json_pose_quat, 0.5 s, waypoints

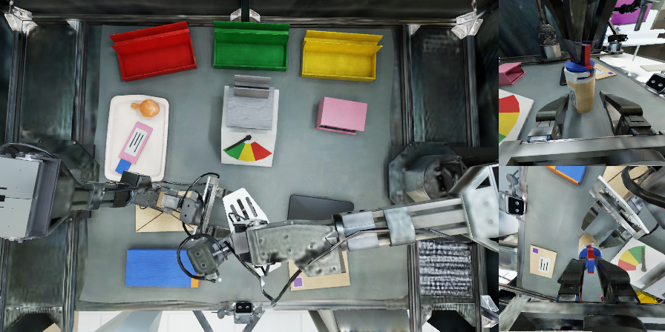R -86 -16 127, -2 5 -100, 90 43 1, 12. L -88 -1 46, -27 -95 -13, -96 27 1, 64. Camera -10 -1 705, 7 -2 -100, 0 -100 2
{"right": {"position": [-0.086, -0.016, 0.127], "rotation": [0.020, -0.531, -0.847, -0.016], "gripper": 0.012}, "left": {"position": [-0.088, -0.001, 0.046], "rotation": [0.527, 0.458, -0.597, 0.396], "gripper": 0.064}}

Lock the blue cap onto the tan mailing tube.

{"right": {"position": [-0.091, -0.019, 0.125], "rotation": [0.007, -0.370, -0.929, -0.007], "gripper": 0.000}, "left": {"position": [-0.086, -0.002, 0.046], "rotation": [0.526, 0.458, -0.596, 0.397]}}
